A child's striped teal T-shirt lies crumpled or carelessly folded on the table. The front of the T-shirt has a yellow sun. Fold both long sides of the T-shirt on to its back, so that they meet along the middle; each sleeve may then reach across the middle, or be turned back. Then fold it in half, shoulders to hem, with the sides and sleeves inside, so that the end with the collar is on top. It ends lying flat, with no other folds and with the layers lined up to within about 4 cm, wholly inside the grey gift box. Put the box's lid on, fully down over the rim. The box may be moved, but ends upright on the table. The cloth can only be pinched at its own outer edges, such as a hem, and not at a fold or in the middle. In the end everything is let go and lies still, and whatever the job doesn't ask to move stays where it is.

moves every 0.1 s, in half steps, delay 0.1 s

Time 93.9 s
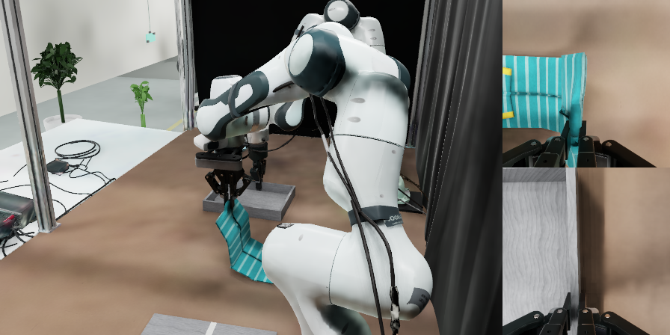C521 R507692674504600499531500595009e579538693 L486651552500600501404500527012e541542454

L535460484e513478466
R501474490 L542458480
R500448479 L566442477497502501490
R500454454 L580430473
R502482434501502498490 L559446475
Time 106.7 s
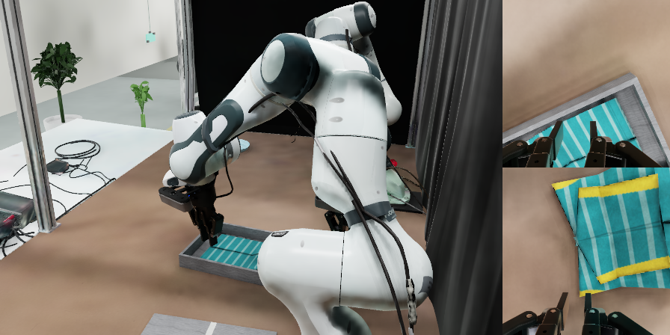C521 R565681544500600500418500557021e567540635 L470671533514599503437506577033e529543455

L504496440504530495500e496478467
L506498449504522495500
L503494446504520493507
L501494439502528492507
L503496446502522494505
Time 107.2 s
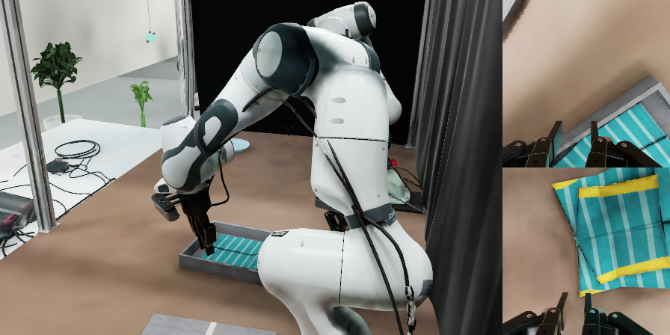C521 R565681544500600500418500557021e567540635 L471670519519598501458507590040e526537446

L501494446504522495500
L504496440504530493500
L502498448504522493500
L501492446504522493500
L504494440504530495500
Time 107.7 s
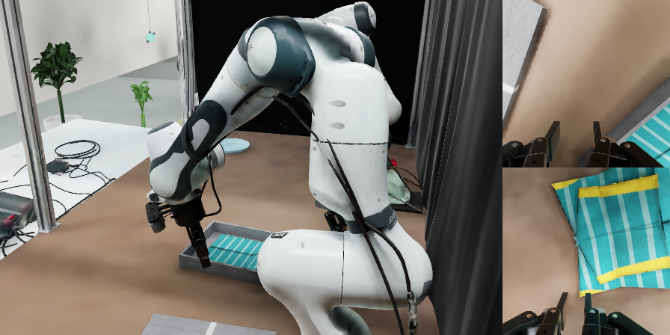C521 R565681544500600500418500557021e567540635 L471669506525597500478505598040e522533437

L504498447502522494500
L501494446504520495507
L502494440502530492507
L502496448502522494505e493492468
L498496447504518495500
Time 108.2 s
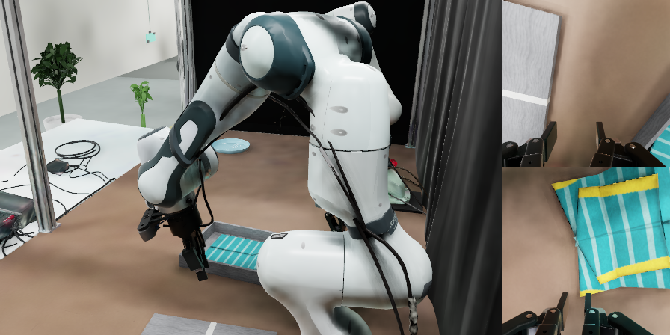C521 R565681544500600500418500557021e567540635 L470668490530595496501504600047e519530427

L504498440504526495500
L506500437502524492500
L499500437504516495500
L502508435501514496500
L506514428501512496500
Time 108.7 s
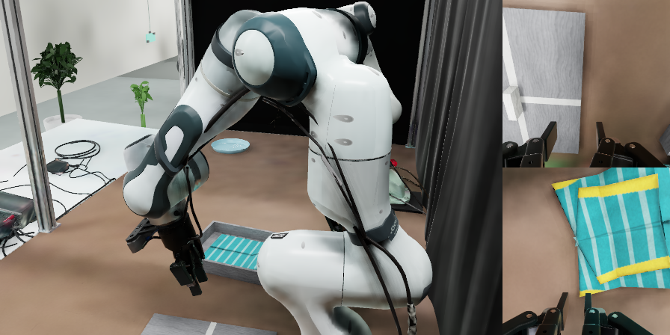C521 R565681544500600500418500557021e567540635 L471668475533594492519501598047e516528417

L502508454503506499500
L501510458
L502518448500504500500
L502524434
L501512456e487502454
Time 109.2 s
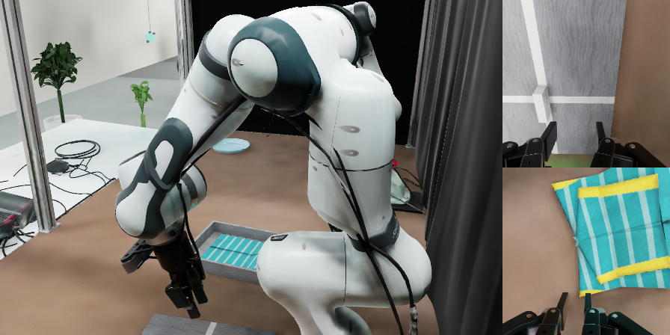C521 R565681544500600500418500557021e567540635 L471673460534594492523501597047e514528408

L502508469e489502456
L502510469
L502512467
L502510475
L502506482
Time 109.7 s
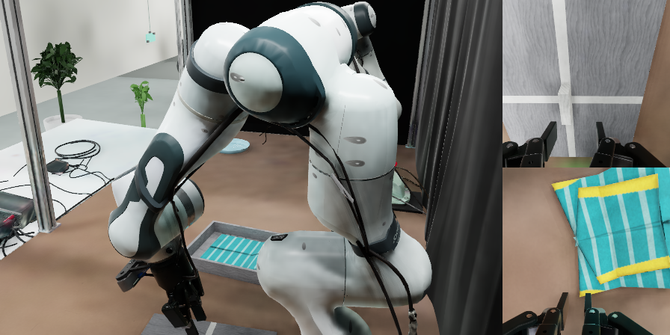C521 R565681544500600500418500557021e567540635 L471675452534594492523500597047e513528401

L501506484
L502504486
L502504486
L500504485
L500506485
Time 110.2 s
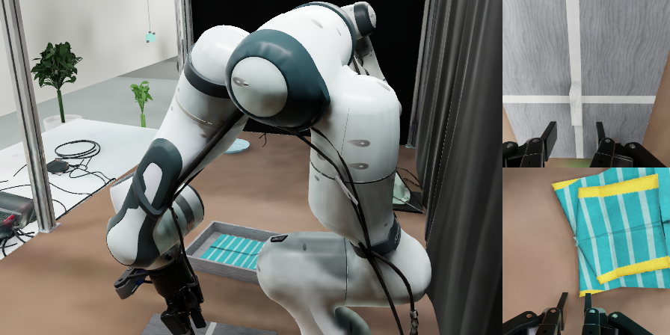C521 R565681544500600500418500557021e567540635 L471676448534594492523500597047e513528399

L501504492
hold
hold
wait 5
R497520497 L504518501501500498500
R494534494 L506534502499500496500
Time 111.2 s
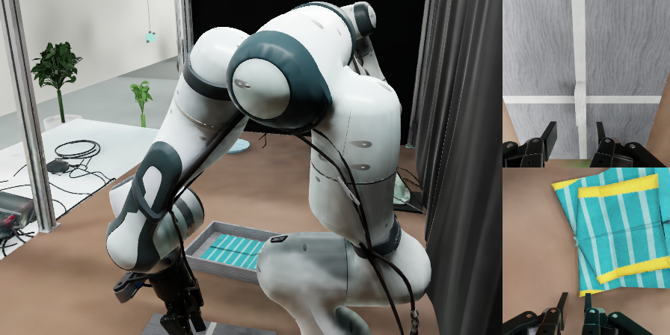C521 R565682544500600501418500557021e566541635 L472677447534594493523499597047e513529402

R492542491 L503542503497500495500
R492530491498498499500 L498530506
R493520496 L498520506
R499518497 L498516499503500497500e516510568
R499518497 L496516499e513512563
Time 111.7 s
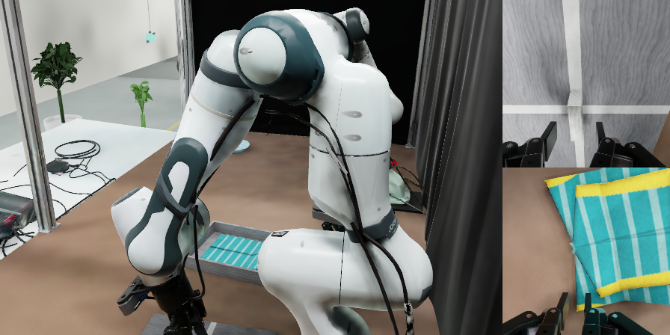C521 R564689543501600500417500556021e562545631 L473685448537593492523499597047e516530422

R499516496 L497516501
R499514497 L501514504
R499516497 L498514499
R499514497 L496514501
R499508497499500502478 L497508503498500499460
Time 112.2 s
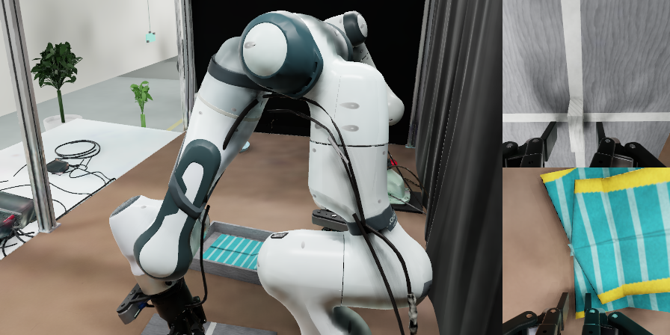C521 R564693543501600500417500556021e560547630 L473689447537592492523499597047e517532431

R499502497499500502478 L497502503498500499460
R500500500500500500482 L498498499500500500460
R500500500500500500488 L498500499500500500467
R500500500500500500488 L500500500500500500477
R500500500500500500488 L497500501500500500485
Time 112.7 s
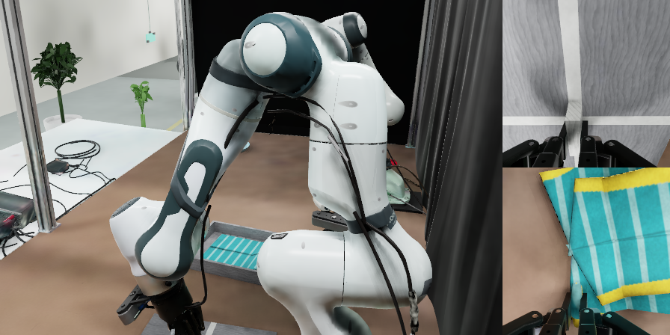C521 R563693542500600500417500556012e560548629 L473689448537592491523500597015e517533434

L497500501500500500485
L497500501500500500485
hold
hold
hold
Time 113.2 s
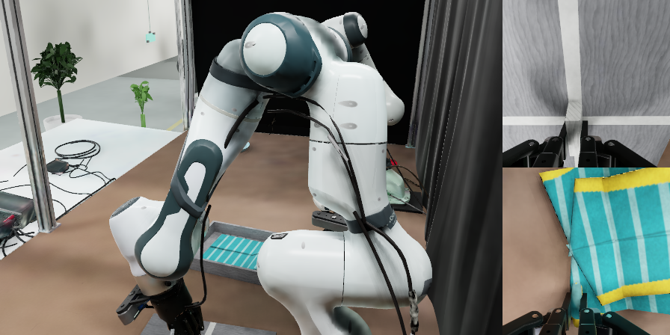C521 R563693542500600500417500556012e562546630 L472689448537592491523500597015e517533434

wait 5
R496470505500498506490
R493442510502498513490
R494424513503500516490
R493428515501500515490
R485436514499500516490
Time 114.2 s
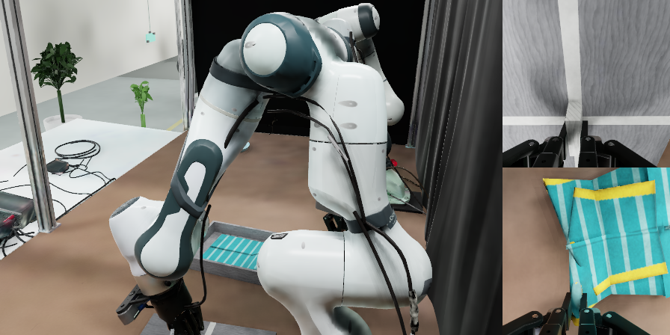C521 R562682544491600501417492556012e571539633 L472689448537592491523500597015e517533434

R477434518500500519490
R476436515500498521490
R468438515497498522490
R460442519495498523490
R477466512498498514490
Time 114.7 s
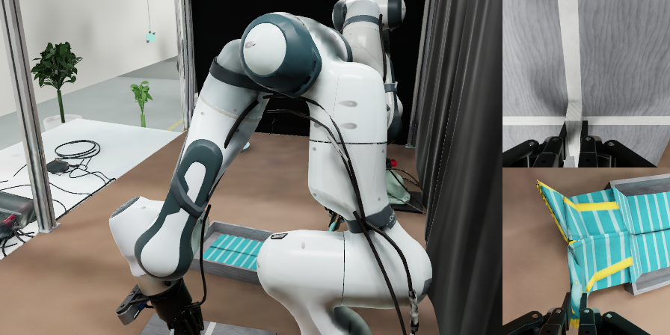C521 R555665547472596499420477555012e591530640 L472689448537592491523500597015e517533434

R477468512497496516490
R462462513494496519490
R445444520491496527490
R474468515495496515490
R470478514494496511490
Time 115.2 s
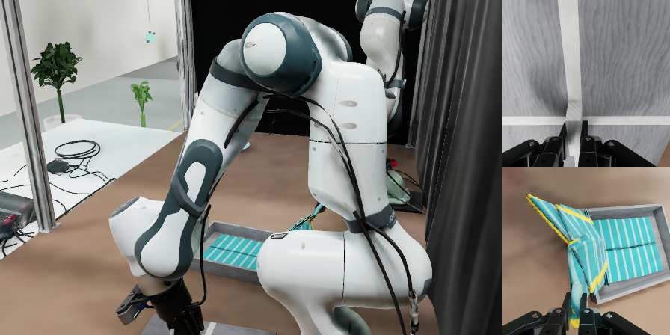C521 R546654551456589493423466554012e609527645 L472689448537592491523500597015e517533434

R450474518494494513490
R435460525491494520490
R468478515494496513490
R464492516
R445498520499500497490
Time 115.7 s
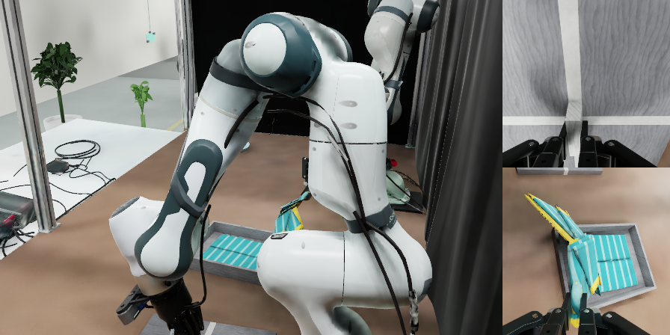C521 R535647555446583487425460553012e617527648 L472689448537592491523500597015e517533434

R424494526497498497490
R456498513
R462510513499496491490
R455520517499496485490
R431528524497496478490
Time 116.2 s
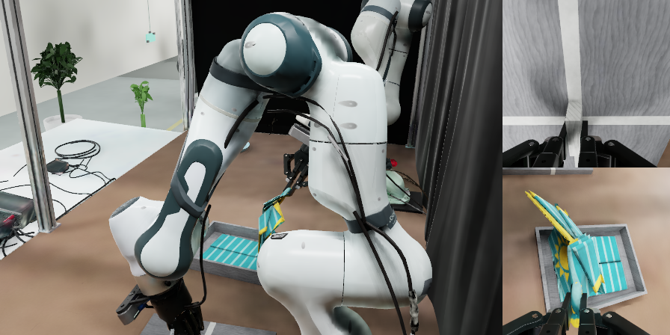C521 R521647561452586484422466553012e609527648 L472689448537592491523500597015e517533434

R458518512498496487490
R472520508498494479490
R473526512499492470490
R463528518498494474490
R480516502499496489490
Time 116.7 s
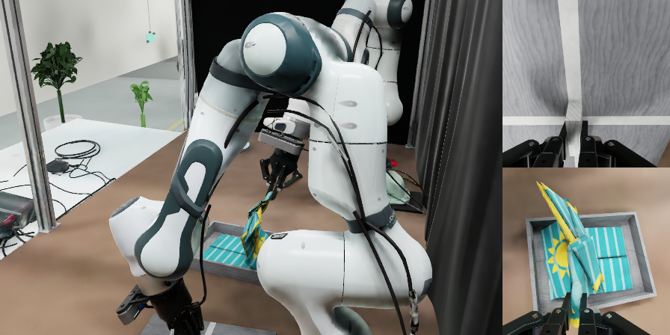C521 R511653565468593480415482550012e597527648 L472689448537592491523500597015e517533434

R494514500499494483490
R479524512500490468490
R454530519494486458490
R456528511494486460490
R470520509493486462490
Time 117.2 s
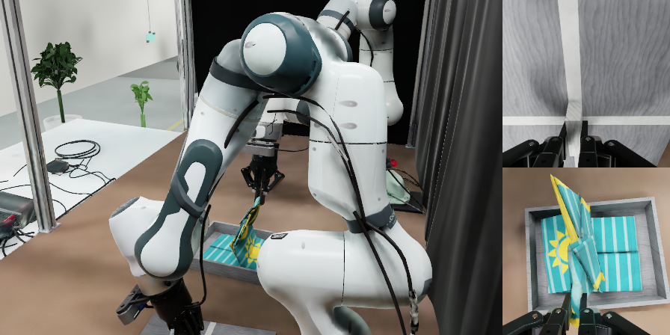C521 R503659569496597476410507543012e582531647 L472689448537592491523500597015e517533434

R470514509493486464490
R465516512489486463490
R462518513489484463490
R464516514488484465490
R465512510488484465490
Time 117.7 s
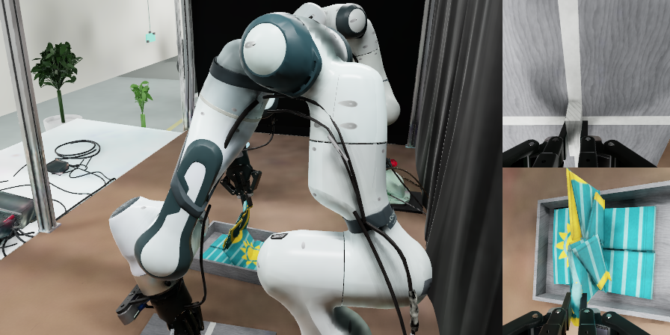C521 R494663573530590469412539529012e561541648 L472689448537592491523500597015e517533434

R467512512486484466490
R464512514486484466490
R458516518486486466490
R454520519486484464490
R452532520487486469490
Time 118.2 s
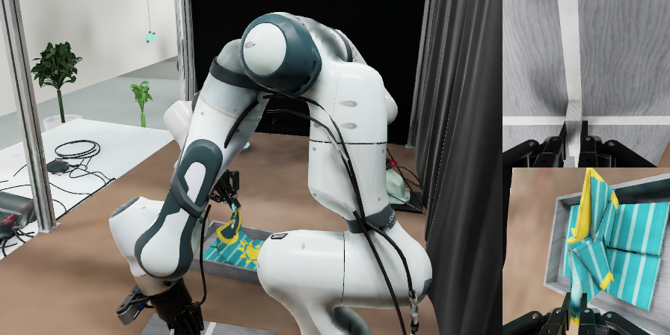C521 R487666577557574465424564512012e542559650 L472689448537592491523500597015e517533434

R452540518489490475490
R462548513494494487490
R472552510499496496490
R488534505503498499518
R497512503503500499518
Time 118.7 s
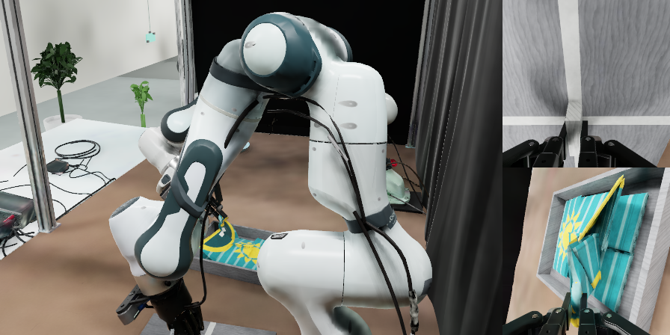C521 R478679580569562464434575503012e528585649 L472689448537592491523500597015e517533434

R498498506500500500518
R500498506500500500509
R503502505
R501502503
hold
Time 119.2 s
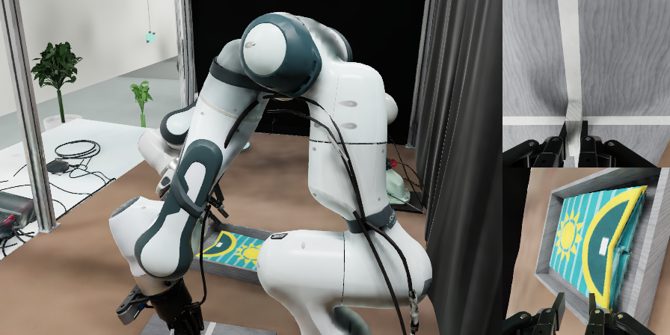C521 R477678580569562464434575503030e528586648 L472689448537592491523500597015e517533434

hold
hold
hold
hold
hold
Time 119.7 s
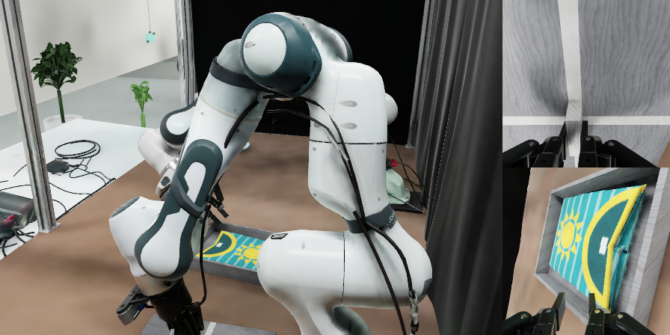C521 R477678580569562464434575503030e528586649 L472689448537592491523500597015e517533434

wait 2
R492472506
R484444512
R481428515501500503500
R505436518502504513500
R529448522503508522500
R536462520504508520500
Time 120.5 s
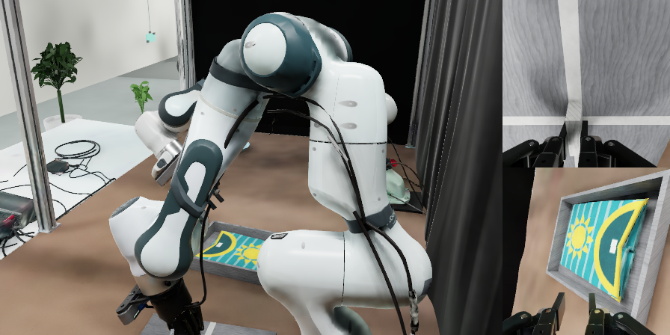C521 R476664584563568463428569506030e533574651 L472689448537592491523500597015e517533434

R543464522503510522509
R544476518502512526509
R538484519502510520506
R542470520504508520500 L502476501
R538472519502510526500 L501452503
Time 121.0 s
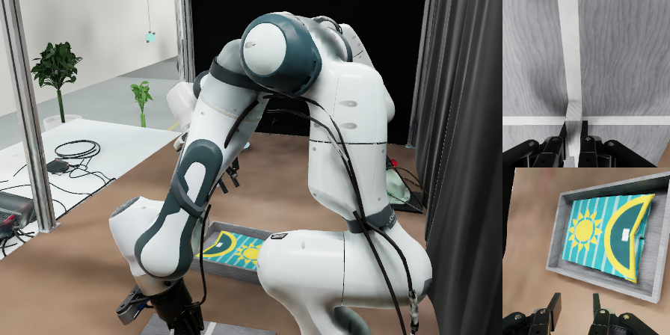C521 R484655589547580462418555514039e555545655 L472688448537592490524501597015e516532429

R557464531505514535508 L508440521503502499490
R566452531505514535508 L511448533
R553464525505512531510 L513466550497506501490
R544476527504512527500 L513478565496510501490e503500518
R535480522502510520500 L515488559496508501490e513500550
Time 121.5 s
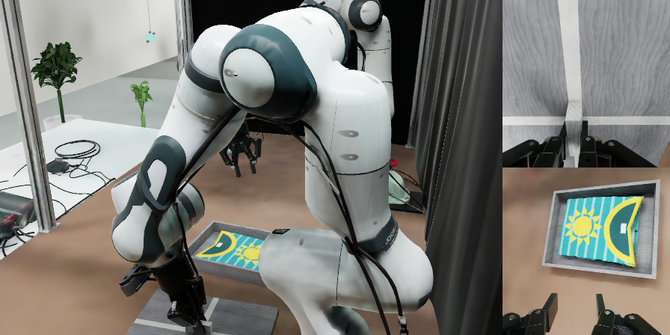C521 R497646595518591463408528526051e585529654 L475677458537592490528500596015e512529409

R536474520502508521504 L511488558500506500490
R534474519502508521500 L509486551503506499490
R536476520503508522500 L510488554500506500490
R524486510502506513500 L508492534
R514492509501504511504 L505494523501504498490
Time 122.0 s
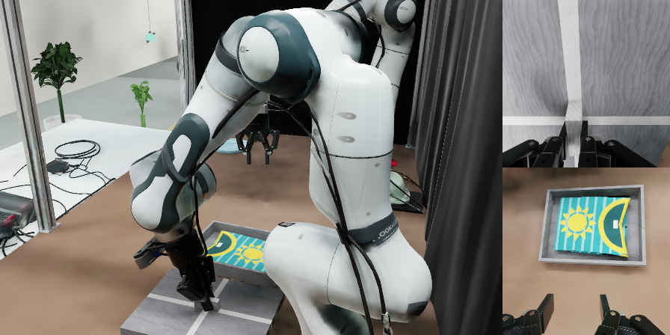C521 R505639599500594465406512532055e608526652 L477674471535593486533501594015e519529423

R511492512499504508505 L503494522
R517486514501504511500 L505492529501502498490
R520486511501504509500 L507496523
R513492506499504508500 L505496518500504500490
R508496507500504506500 L502496513
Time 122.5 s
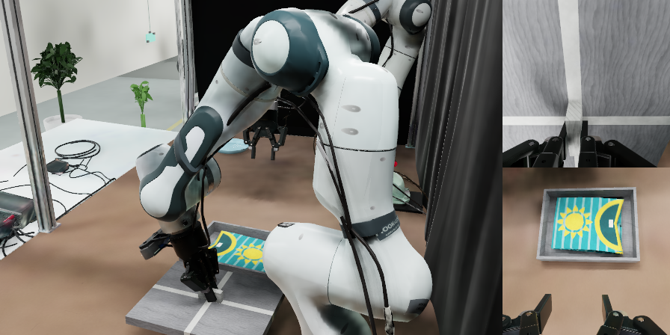C521 R508637601492594466406505535059e619527652 L478672477536592486536500593015e524530430

R508494507500504506500 L502496513
R510494507500504506500 L504498514
R511492506500502506500 L503496516500502500490
R507496504 L503496509
R503498503 L501498504
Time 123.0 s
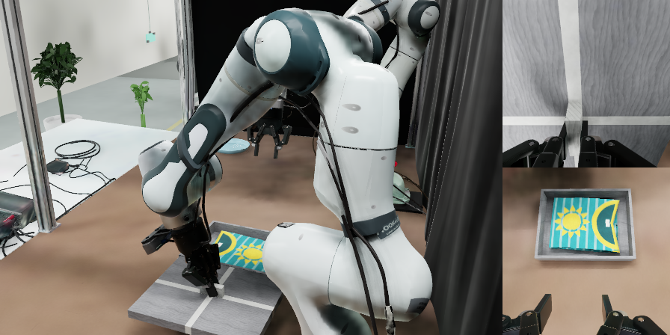C521 R510635602488594467407500536059e624528652 L479672480535592486537500593015e525530431

hold
hold
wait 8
L505500529
L511500558
L514502576
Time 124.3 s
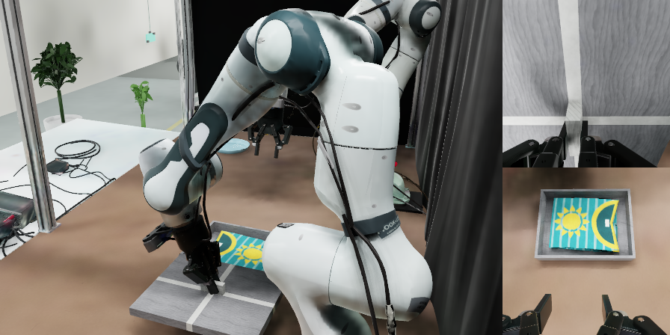C521 R510635602487593467407500536059e625528653 L480671486536592487537499593015e526532435

L513502571
L508498568
L508496568
L509500570e521532551
L511502571e521534551
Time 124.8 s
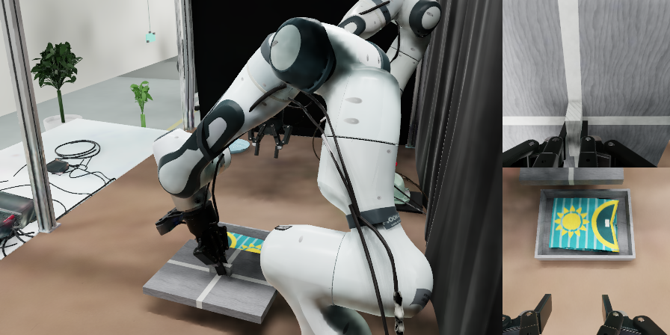C521 R510635602487593467407500536059e625528653 L483672504536592486537499593015e532539449

L509500570
L510496568
L508496568
L509498570
L510500573
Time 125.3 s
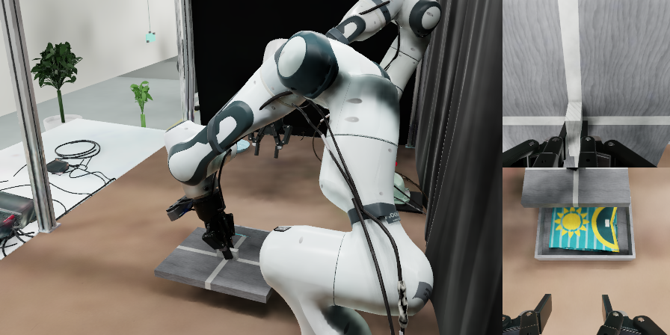C521 R510635602487593467407500536059e625528653 L487672522536592486537499593015e536547460

L509498570
L507496569
L507498569e501540536
L509500570e500544538
L508502566
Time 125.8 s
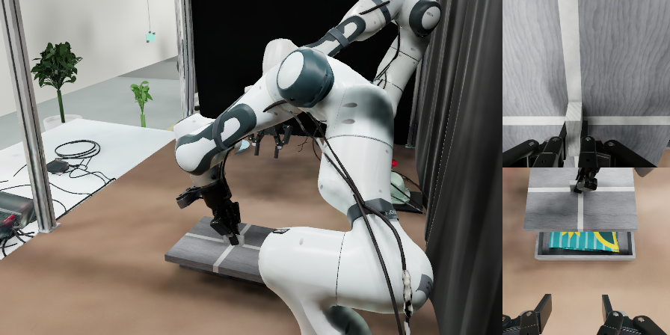C521 R510635602487593467407500536059e625528653 L490673541536592486538500593015e536555468

L501498536500500500490
L498500527
L500504527
L503508537
L501506523
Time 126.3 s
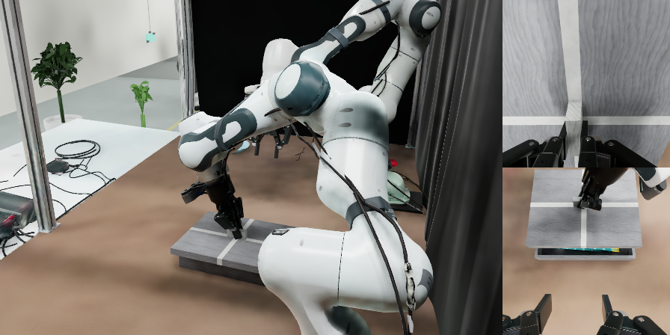C521 R510635602487593467407500536059e625528653 L492675550536592486538500592015e535562473

L497504516
L498502514
L499506516
L500506515
L498502512
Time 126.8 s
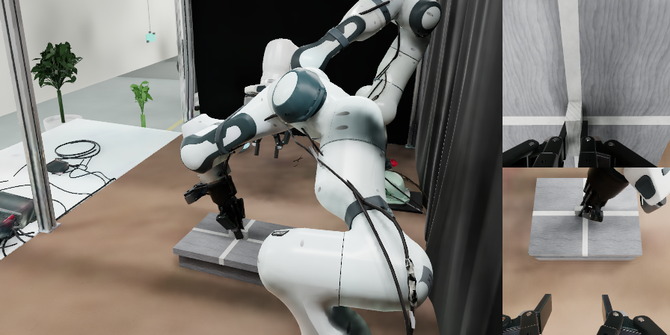C521 R510635602487593467407500536059e625528653 L492677554536592486538500592015e534566475

L498502512
L498502512
L497500510
L497496503
L496494501
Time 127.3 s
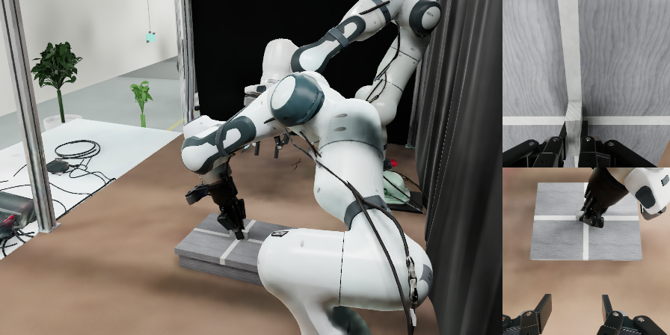C521 R510635602487593467407500536059e625528653 L493678556536592486538500593015e534568476

L496494501
L496494501
L497494501
L498496499
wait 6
L504502499
L508504496499502502490
L508510496
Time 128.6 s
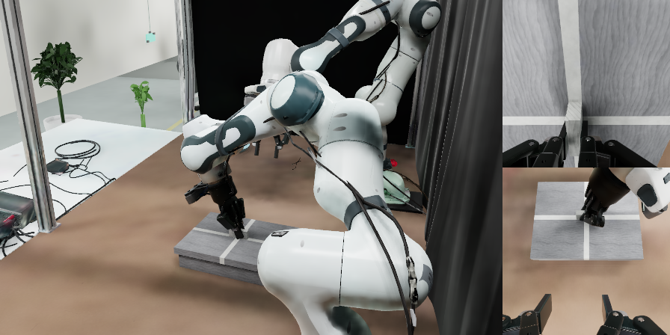C521 R510635602487593467407500536060e625528653 L493678555536592486538500593015e534567476

L503514497
L498510499
L499512502
L501514504
L499518504
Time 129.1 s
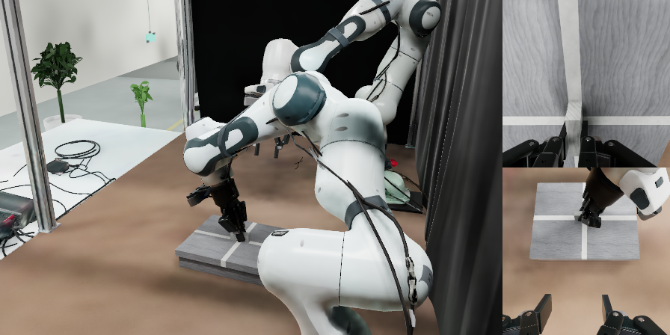C521 R510635602487593467407500536060e625528653 L493680555535593485538501592015e535568476

L499512504
L499502504
hold
hold
hold
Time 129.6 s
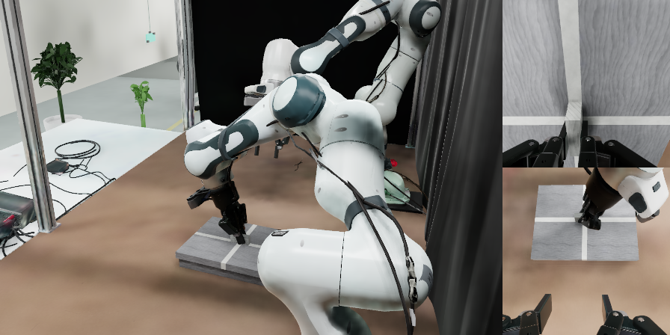C521 R510635602487593467407500536060e625528653 L493682555535593485538500592015e535569477

hold
L500506500
L499512502
L499516502
L499514502
L499506502
L499506502
L499506502500500500530
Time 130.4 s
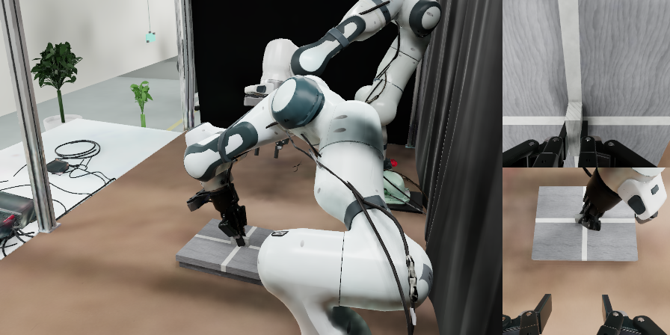C521 R510635602487593467407500536060e625528653 L493683555535592485538500592015e534570477

L499506502500500500530
L499506502500500500529
L499504502500500500520
L500502500500500500511
hold
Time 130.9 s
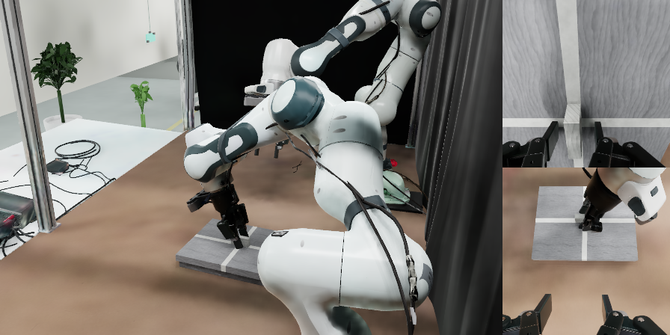C521 R510635602487593467407500536060e625528653 L493684555535592485538500592045e534570477

hold
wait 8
L501458498
L501416496
L505392472
L512406449
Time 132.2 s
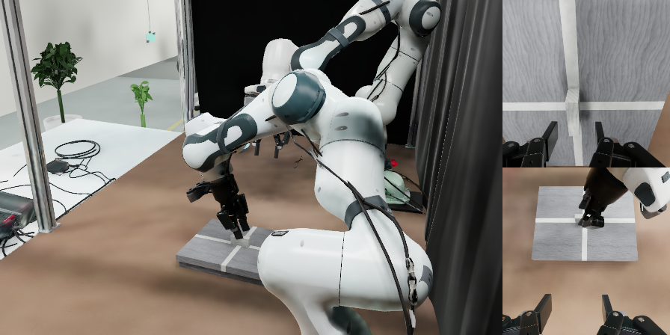C521 R510635602487593467407500536060e625528653 L494670554536592486538499592045e535563473

L519434426
L523438421
L521436416e530428426
L521438416e521430421
L513466452
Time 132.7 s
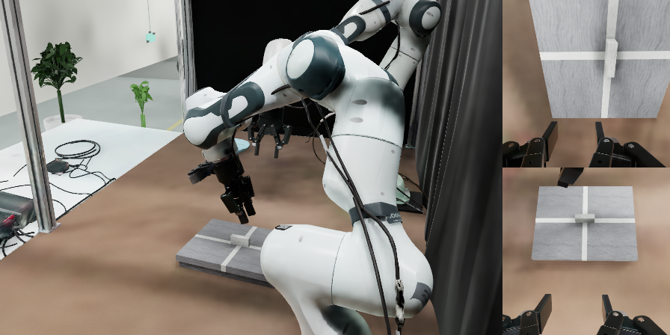C521 R510635602487593467407500536060e625528653 L498652535536592486538500592045e540546459

L505492483
L496506501
L500504500
hold
hold
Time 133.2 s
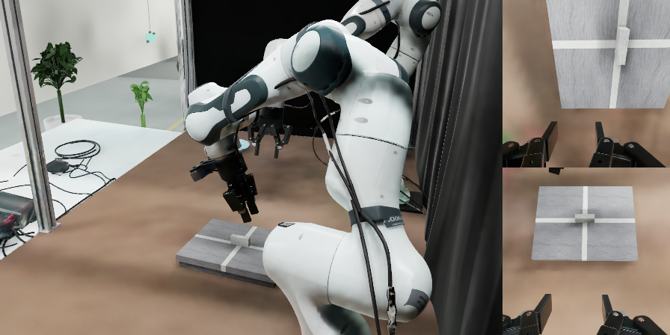C521 R510635602487593467407500536060e625528653 L499652533535593485538500592045e541542454

hold
hold
hold
hold
hold
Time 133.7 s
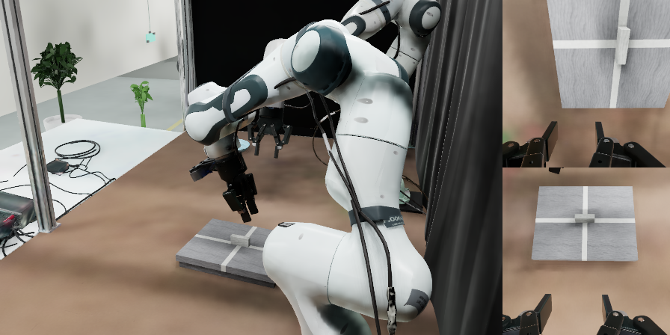C521 R510635602487593467407500536060e625528653 L499651533535592485538500592045e541542454

hold
hold
hold
hold
hold
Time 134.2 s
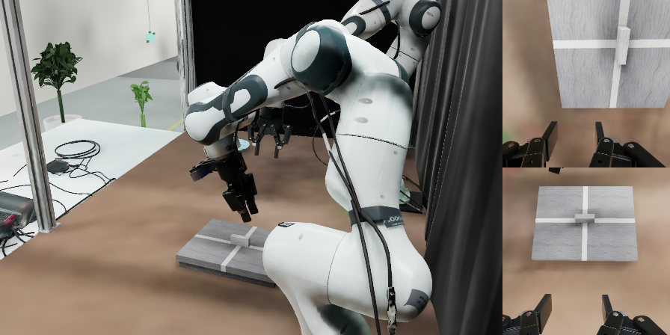C521 R510635602487593467407500536060e625528653 L499651533535592485538500592045e541542454

hold
hold
hold
hold
hold
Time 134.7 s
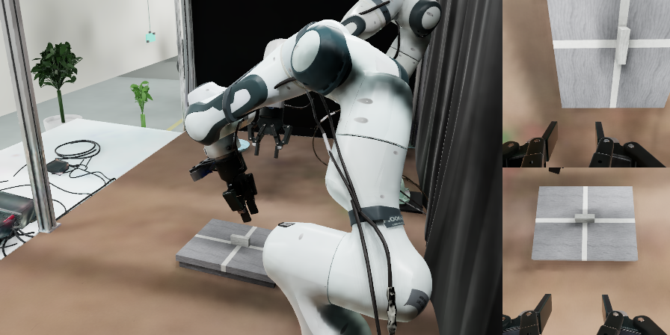C521 R510635602487593467407500536060e625528653 L499651533535592485538500592045e541542454

done
